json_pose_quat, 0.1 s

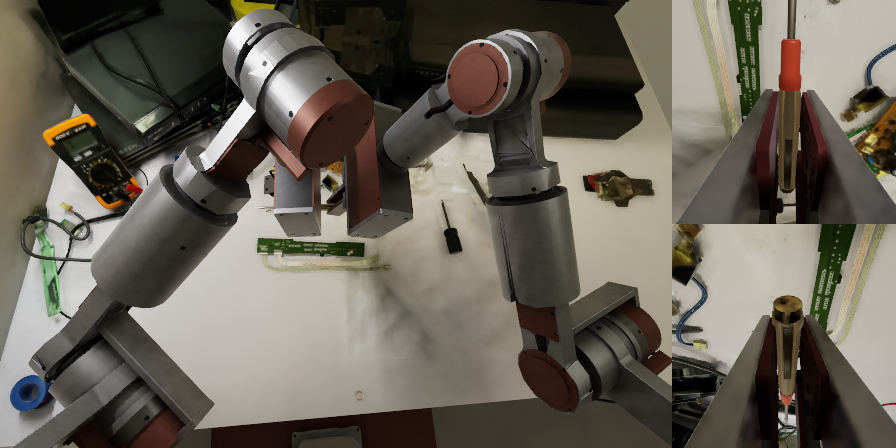R 479 8 107, 1 33 -94, -100 4 0, 10. L 481 46 108, 0 -16 -99, 100 -4 0, 10. Camera 259 77 624, 34 -12 -93, -7 -99 10
{"right": {"position": [0.479, 0.008, 0.107], "rotation": [0.119, -0.683, 0.711, 0.117], "gripper": 0.010}, "left": {"position": [0.481, 0.046, 0.108], "rotation": [0.058, 0.719, 0.690, -0.057], "gripper": 0.010}}

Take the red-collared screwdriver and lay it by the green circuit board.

{"right": {"gripper": 0.000}, "left": {"position": [0.478, 0.045, 0.108], "rotation": [0.054, 0.722, 0.687, -0.058], "gripper": 0.000}}
